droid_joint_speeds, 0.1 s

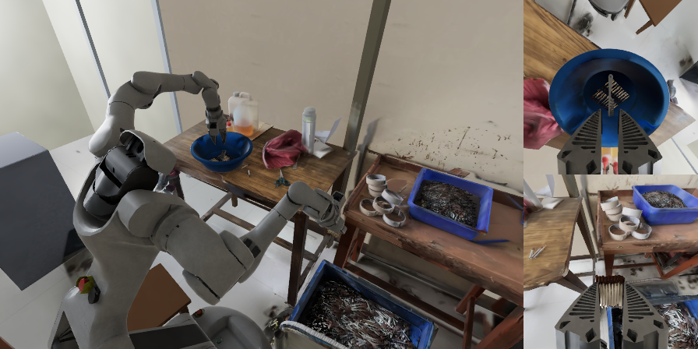R joints -31 24 0 -107 -94 -79 73, 616 -188 44, 61 3 -79, 5 -100 0, 54. L joints -76 53 149 -61 8 -40 -52, 606 553 164, 24 25 -94, -71 71 0, 37. Camera -147 -498 850, 59 57 -58, 70 -72 0

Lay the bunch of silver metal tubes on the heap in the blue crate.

[-0.31, -0.08, 0.11, -0.34, 0.13, 0.04, -0.06, 0.89, 0.00, 0.00, 0.00, 0.00, 0.00, 0.00, 0.00, 0.68]
